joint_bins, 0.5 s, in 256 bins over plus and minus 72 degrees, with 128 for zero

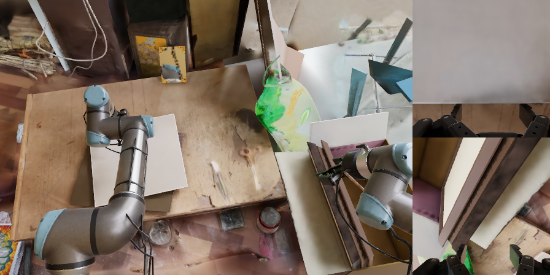R joints 49 -104 115 -113 -65 -68, 485 -358 288, 42 20 -89, -49 87 -3, 69. L joints 84 -27 43 -125 -87 -9, 946 309 30, 32 3 -95, -7 100 0, 87. Camera 69 74 1231, 52 -9 -85, -17 -99 0

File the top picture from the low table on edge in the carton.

159 134 155 67 119 128 199 128 112 152 133 128 116 255
